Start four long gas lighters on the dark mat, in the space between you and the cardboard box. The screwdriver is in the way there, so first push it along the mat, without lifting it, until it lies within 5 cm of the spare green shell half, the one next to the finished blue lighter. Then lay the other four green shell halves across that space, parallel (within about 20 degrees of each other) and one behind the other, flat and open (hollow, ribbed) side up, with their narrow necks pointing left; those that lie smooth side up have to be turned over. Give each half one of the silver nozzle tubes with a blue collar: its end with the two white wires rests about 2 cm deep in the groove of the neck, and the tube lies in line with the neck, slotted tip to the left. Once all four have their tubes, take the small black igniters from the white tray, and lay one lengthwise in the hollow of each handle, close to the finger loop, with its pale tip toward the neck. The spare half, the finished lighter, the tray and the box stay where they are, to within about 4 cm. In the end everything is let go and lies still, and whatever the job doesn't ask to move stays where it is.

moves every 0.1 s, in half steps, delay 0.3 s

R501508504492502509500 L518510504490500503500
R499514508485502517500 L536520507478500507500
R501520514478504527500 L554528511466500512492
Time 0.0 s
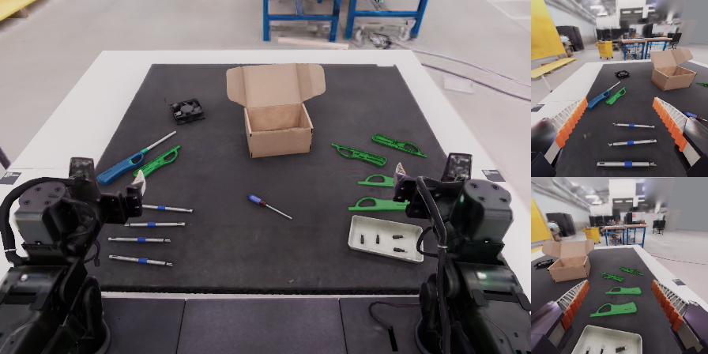C543 R573605367508510599600503492090 L428607367504511599600505495091

R501506517479508535500 L547514514464492516492
R501488520481512538494 L541498519467486513491
R500482523485514540494 L540496525469484512495
R500484523485516540495 L543500525469484509493
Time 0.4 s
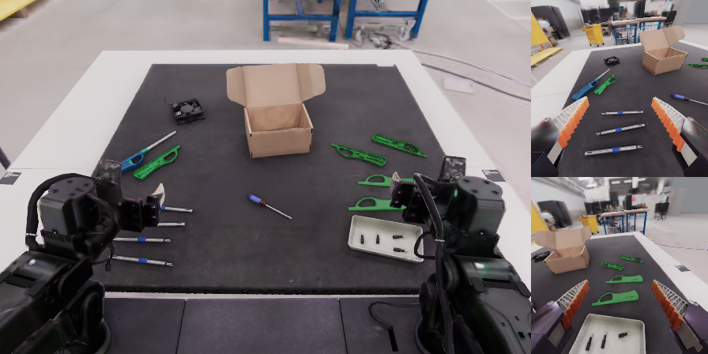C543 R573615368507528596599511489090 L440616367513533593598511483083

R503492523483518539500 L547508524466488509495
R503496523480520539500 L552514520465490510492
R500500523477522539500 L555518518462492510495
R502506522474524538495 L560522514459496509493
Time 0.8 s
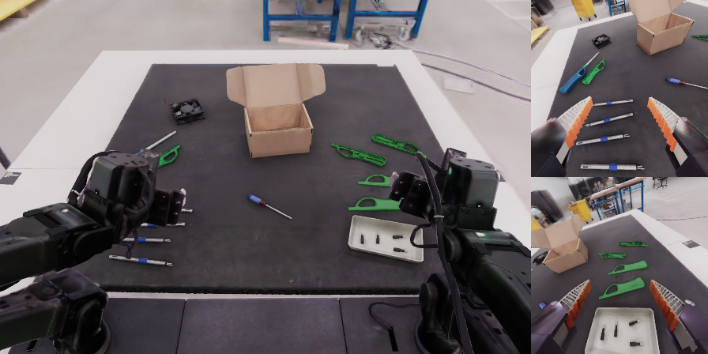C543 R573617370506544590594527480084 L450620370508554584597516480074

R501508520473526537495 L560528511456498512495
R501510520473528534495 L563528509455502510493
R501512520472528532500 L569536504451506508495
R502514519471530531500 L570540498447508507493
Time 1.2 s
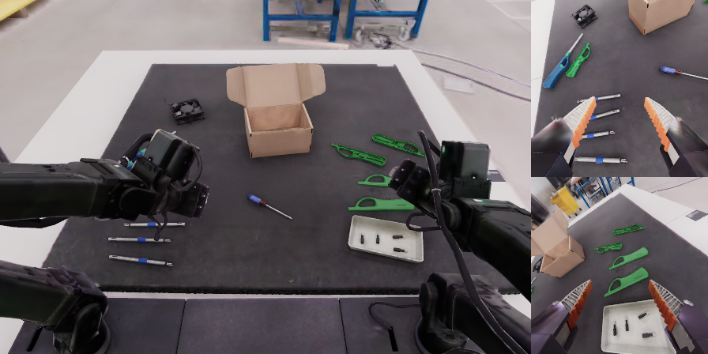C543 R573621373505559581585540465079 L460625374503572569595519476064

R502514516470532529500 L572542494445508508495
R501514517471534528495 L572542491442510508492
R501518514468534528495 L571544487442512508495
R501522514466534525495 L564550485439512507493
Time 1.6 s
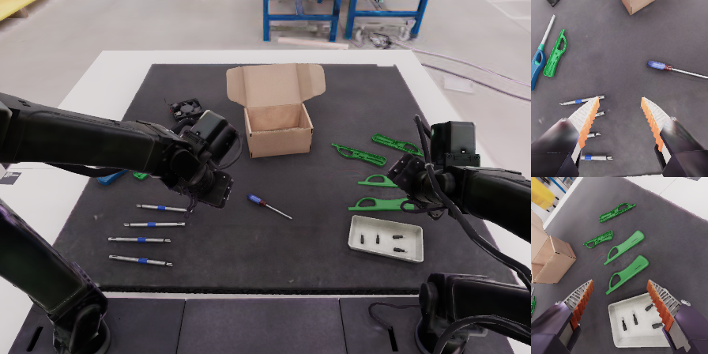C543 R573626376504574568573544447077 L472630378501586551594517469056

R502522512465536523500 L562552482438514508495
R500522510465538523500 L553560483438514508493
R499524506463538521500 L544564485436516510495
R500526503461538518495 L526562482448514508500
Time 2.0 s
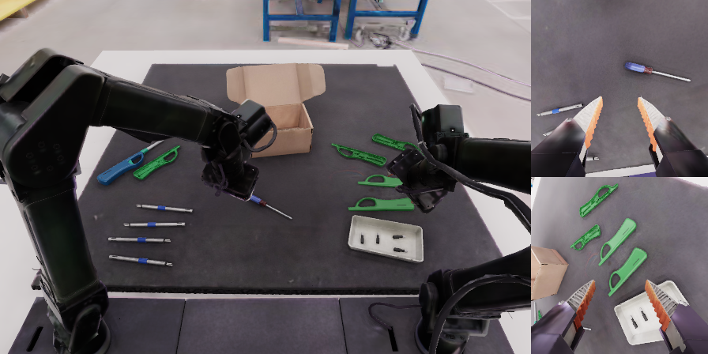C543 R573630380503584554557542430071 L485636382502596530591510461046

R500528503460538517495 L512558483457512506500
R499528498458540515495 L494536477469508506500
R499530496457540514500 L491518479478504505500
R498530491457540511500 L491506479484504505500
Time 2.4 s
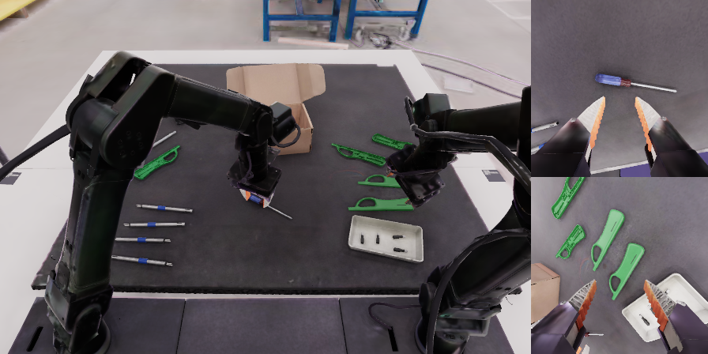C543 R573634383502593538539534415066 L494646383501600509589503454042

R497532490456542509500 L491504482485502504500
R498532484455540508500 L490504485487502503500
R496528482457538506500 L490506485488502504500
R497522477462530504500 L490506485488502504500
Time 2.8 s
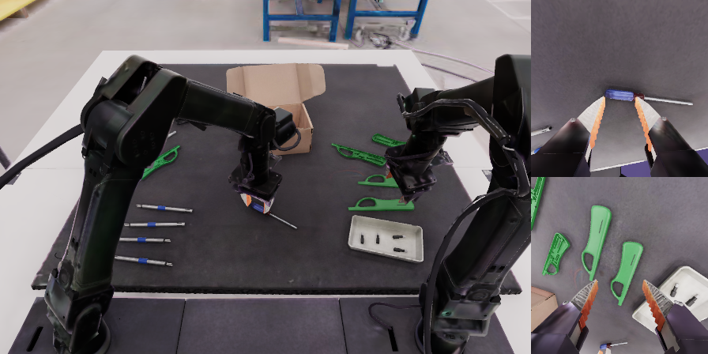C543 R573639387501598522520521404064 L494648383501600505588501453042

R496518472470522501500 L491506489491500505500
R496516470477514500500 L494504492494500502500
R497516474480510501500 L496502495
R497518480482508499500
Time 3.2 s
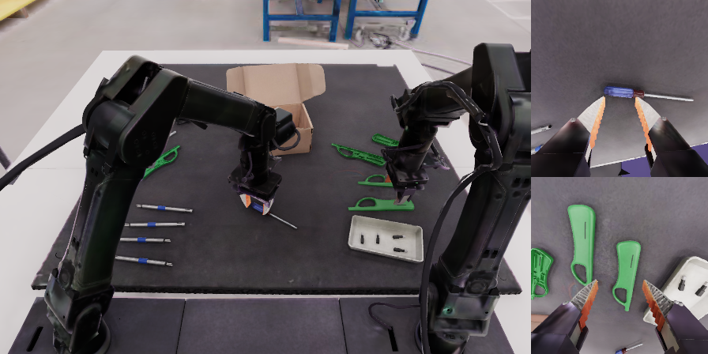C543 R573643388500600508505508400064 L493648381500600500588500452042

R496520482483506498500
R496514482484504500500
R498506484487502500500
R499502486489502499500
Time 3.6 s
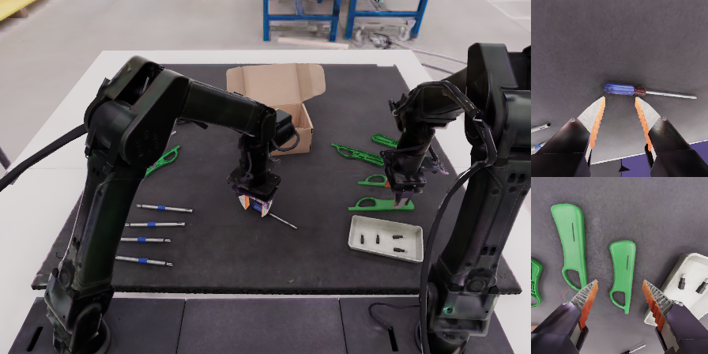C543 R573645387499600504501504400064 L492648381499600499588500452042

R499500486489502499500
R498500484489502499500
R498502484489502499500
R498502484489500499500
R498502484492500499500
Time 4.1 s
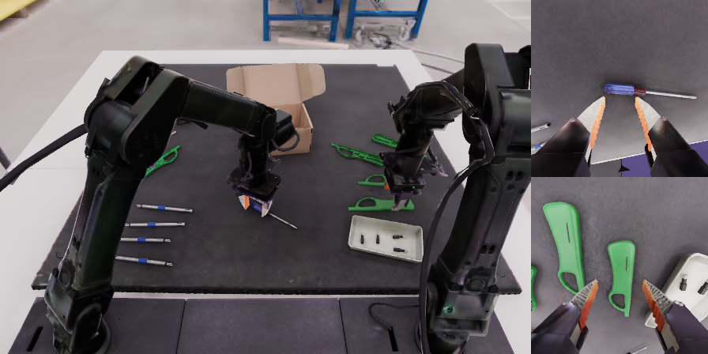C543 R573646388499600503500503400064 L492648381499600499588500452042

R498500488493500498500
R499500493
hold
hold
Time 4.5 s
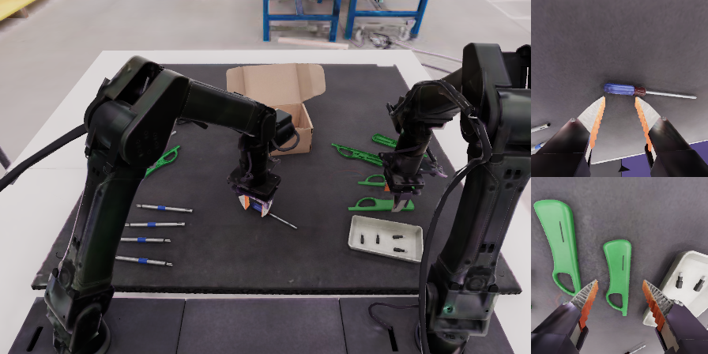C543 R573646386499600499500499400064 L492648381499600499588500452042

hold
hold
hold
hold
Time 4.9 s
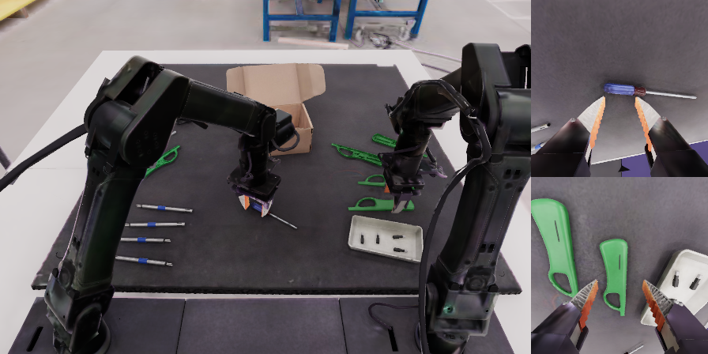C543 R573646385500600498500498400064 L492648381499600499588500452041

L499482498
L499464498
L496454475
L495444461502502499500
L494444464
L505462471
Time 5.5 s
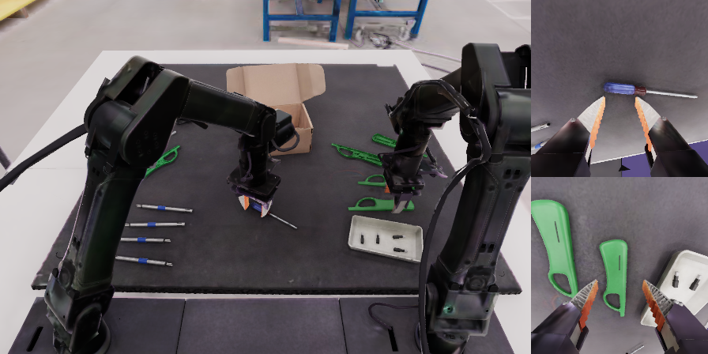C543 R573646385500600498500498400064 L492648380498600497588500452041

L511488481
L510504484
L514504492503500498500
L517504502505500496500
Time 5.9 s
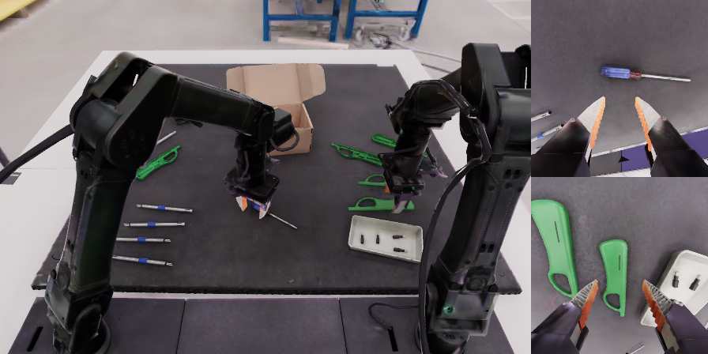C543 R573646385500600498500498400064 L491645375498600497587500450041

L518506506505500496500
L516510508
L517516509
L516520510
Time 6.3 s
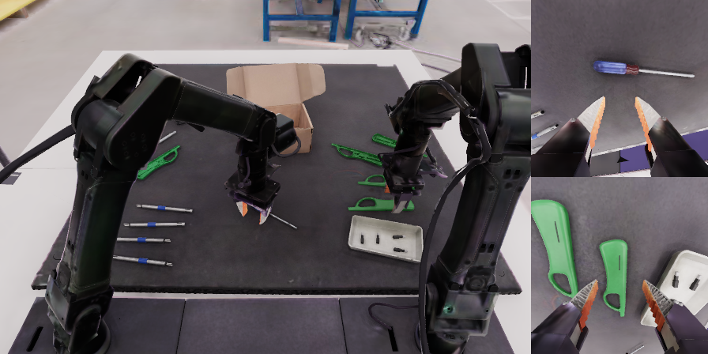C543 R573646385500600498500498400064 L492646374498600498587500450041

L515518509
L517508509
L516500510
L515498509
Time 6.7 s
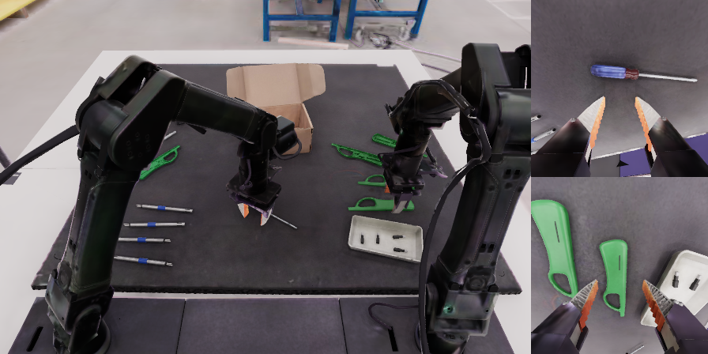C543 R573646385500600498500498400064 L492649374498600497587501450041

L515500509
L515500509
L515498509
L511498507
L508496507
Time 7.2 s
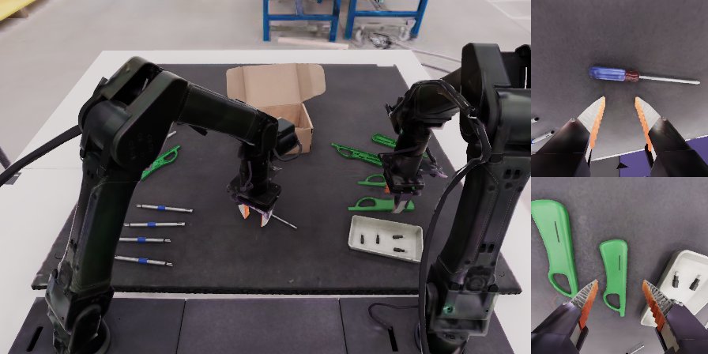C543 R573646385500600498500498400064 L493649375498600497587500450041

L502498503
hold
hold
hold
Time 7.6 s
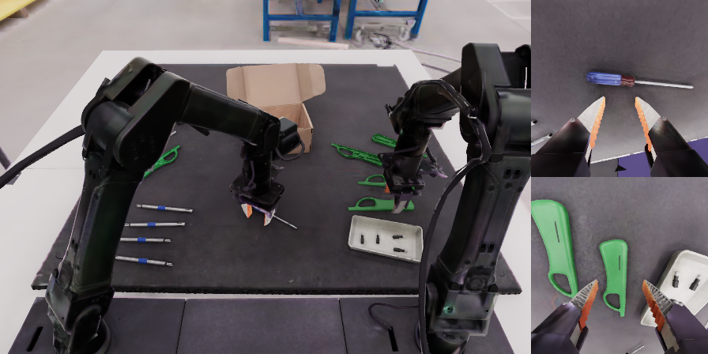C543 R573646385500600498500498400064 L494649376499600499587500450041

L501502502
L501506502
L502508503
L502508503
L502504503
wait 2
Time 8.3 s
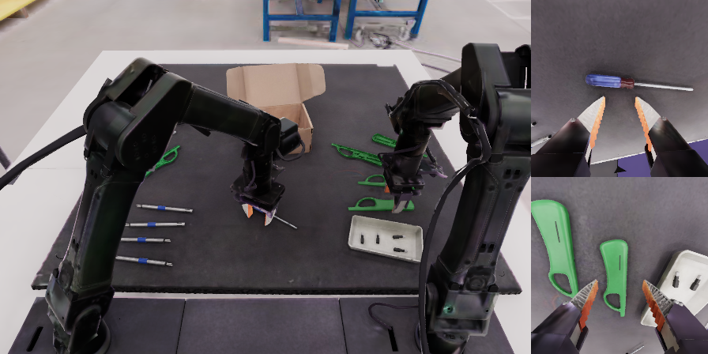C543 R573646385500600498500498400064 L495650376499600498587500450041

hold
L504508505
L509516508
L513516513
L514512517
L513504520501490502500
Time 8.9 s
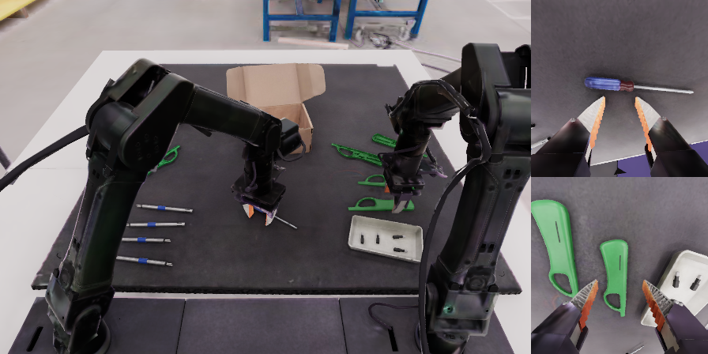C543 R573646385500600498500498400064 L495651377499600499587500450041

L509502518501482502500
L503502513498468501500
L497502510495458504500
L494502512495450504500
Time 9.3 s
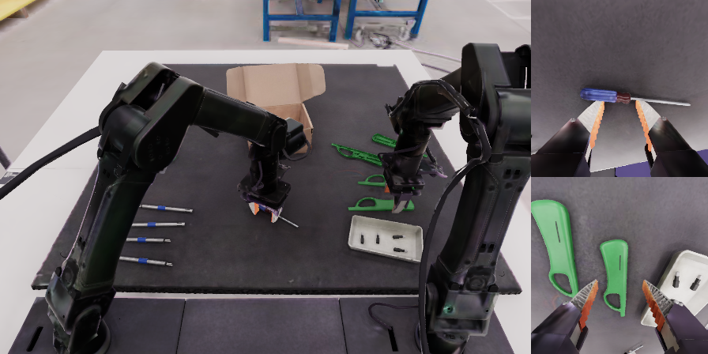C543 R573646385500600498500498400064 L499652380501600500588499453041

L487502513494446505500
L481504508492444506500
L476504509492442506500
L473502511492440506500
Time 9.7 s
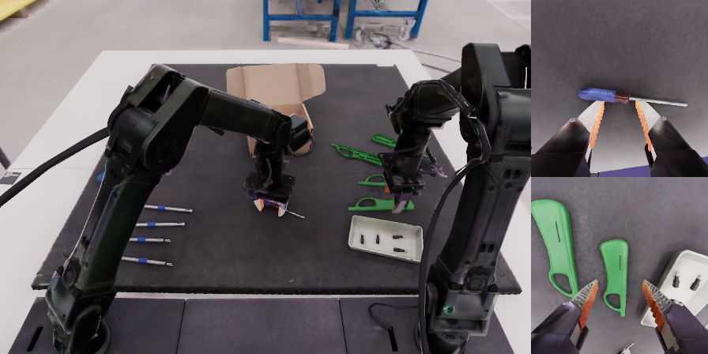C543 R573646385500600498500498400064 L502652384502600502596498471041

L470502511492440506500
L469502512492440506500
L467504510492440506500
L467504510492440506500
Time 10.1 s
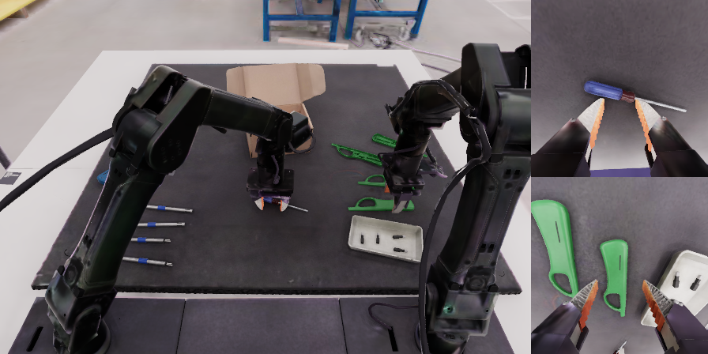C543 R573646385500600498500498400064 L502652386502600502600498498041

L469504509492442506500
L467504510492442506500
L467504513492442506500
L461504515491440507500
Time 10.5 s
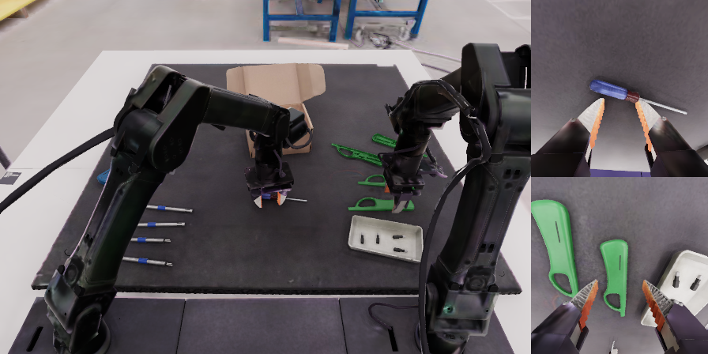C543 R573646385500600498500498400064 L501652389502600502597497525041

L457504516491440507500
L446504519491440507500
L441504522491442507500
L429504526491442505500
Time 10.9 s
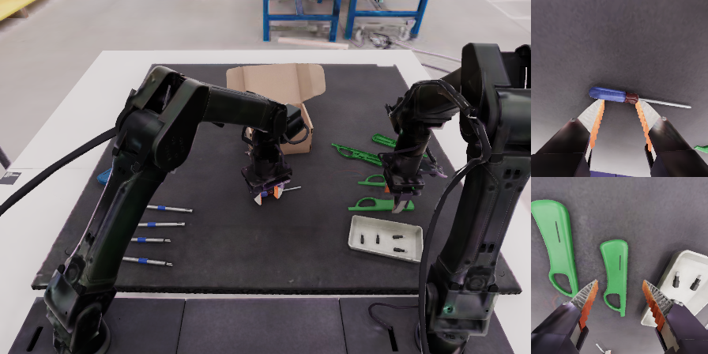C543 R573646385500600498500498400064 L499652394502600502586497550041

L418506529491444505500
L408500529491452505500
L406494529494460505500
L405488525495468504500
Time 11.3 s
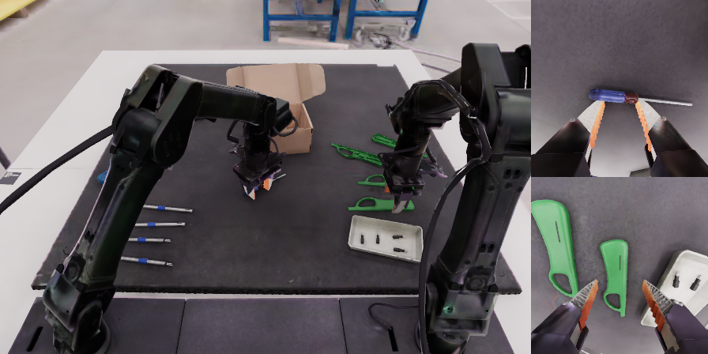C543 R573646385500600498500498400064 L492652400502600502569497572041

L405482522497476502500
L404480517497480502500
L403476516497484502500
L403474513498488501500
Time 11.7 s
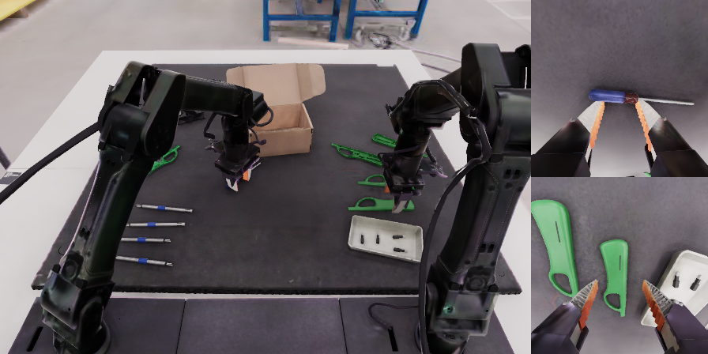C543 R573646385500600498500498400064 L479652407502600503554497584041

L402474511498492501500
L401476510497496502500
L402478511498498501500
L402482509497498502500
